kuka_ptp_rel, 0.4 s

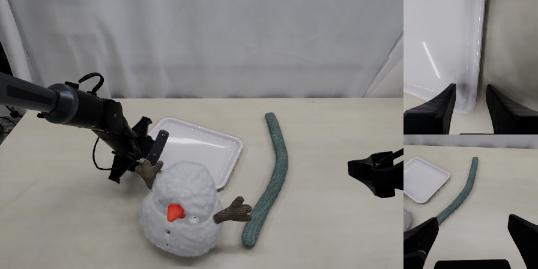R joints -7 48 -31 23 35 -31, 250 -287 226, 72 12 -68, 16 -99 0, 93. L joints -22 124 -74 -6 23 98, 441 129 21, 37 -16 -92, -84 37 -40, 41. Camera 5 -3 494, 75 -3 -66, -1 -100 3

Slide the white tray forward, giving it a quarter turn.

R: GRIP(92.1)
L: PTP_REL {A1 0.00, A2 -0.86, A3 -0.08, A4 -0.34, A5 -0.68, A6 0.15}
